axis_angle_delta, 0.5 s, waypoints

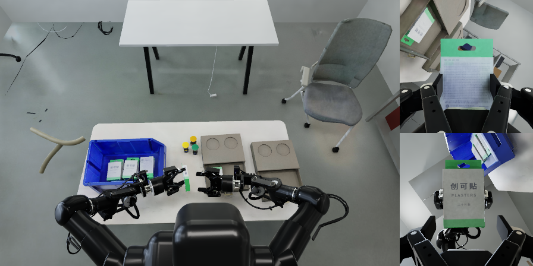R 322 4 257, 12 98 -18, -54 -9 -84, 87. L 358 61 233, 41 -88 -22, 54 4 84, 66. Camera 1 8 1275, 49 -2 -87, -1 -100 1

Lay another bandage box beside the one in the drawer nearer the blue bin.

right position: -0.1 0.1 0.5; rotation: 0.88 0.35 -0.32 1.7; gripper: 8.8
left position: -0.2 -0.5 0.0; rotation: -0.92 0.29 0.25 1.0; gripper: 6.3
